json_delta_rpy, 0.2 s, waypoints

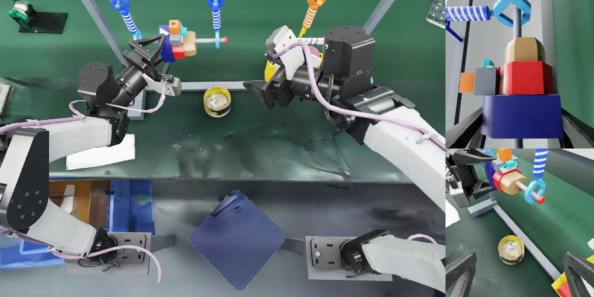R 380 -65 243, 52 73 -44, 82 -58 1, 83. L 464 159 210, 81 -59 1, 1 0 -100, 60. Camera 55 3 715, 30 2 -95, 2 -100 -2

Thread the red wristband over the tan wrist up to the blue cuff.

{"right": {"position": {"x": 0.1, "y": 0.0, "z": 0.0}, "rotation": {"roll": 0.0, "pitch": 0.0, "yaw": 0.1}, "grip": 0.94}, "left": {"position": {"x": 1.1, "y": 0.7, "z": -12.1}, "rotation": {"roll": 0.3, "pitch": 1.4, "yaw": 0.5}, "grip": 0.22}}
